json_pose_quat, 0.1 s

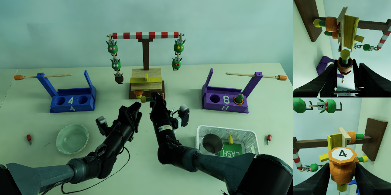R 401 -34 183, 97 18 -19, -19 -3 -98, 42. L 353 30 190, 87 -46 -15, 18 3 98, 44. Camera 16 -12 766, 56 1 -83, 0 -100 -2
{"right": {"position": [0.401, -0.034, 0.183], "rotation": [0.488, -0.593, 0.494, -0.408], "gripper": 0.042}, "left": {"position": [0.353, 0.030, 0.190], "rotation": [0.579, 0.625, 0.427, 0.304], "gripper": 0.044}}

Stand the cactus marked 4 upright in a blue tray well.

{"right": {"gripper": 0.032}, "left": {"position": [0.362, 0.027, 0.189], "rotation": [0.577, 0.626, 0.428, 0.305]}}
